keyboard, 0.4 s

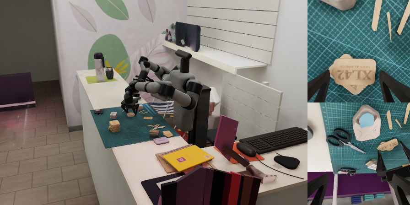R -118 621 1993, -38 87 -32, 49 -10 -86, 89. L -156 746 1842, 13 97 23, 87 0 -49, 69. Camera 771, 0 34 94, 100 0 0

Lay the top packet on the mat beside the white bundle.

R> d1 f1 L> f3
